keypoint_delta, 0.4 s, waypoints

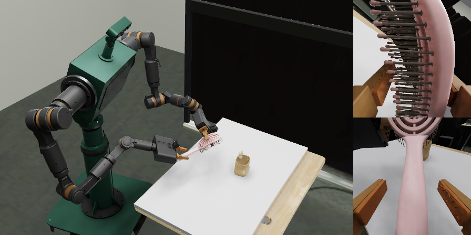R 39 1200 1458, 93 35 13, 14 0 -99, 53. L 150 1142 1479, 15 0 -99, -52 -85 -8, 36. Base. Camera 1306, 0 56 83, 100 0 0

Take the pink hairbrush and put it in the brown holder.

R470489490499502505501502495 L509489496524538502488474498 B500500501
